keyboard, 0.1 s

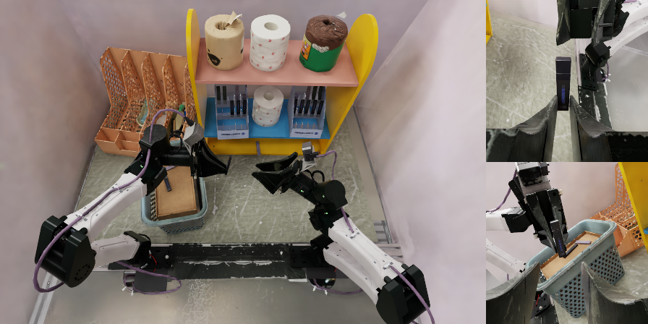R 68 651 363, -84 -32 43, 25 48 84, 46. L -35 667 376, 100 3 -1, 0 -29 -96, 13. Camera 951, 3 86 51, 100 -3 0

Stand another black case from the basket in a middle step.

R> w2 L> d2 r1 s1 k2 e1 l1 x13
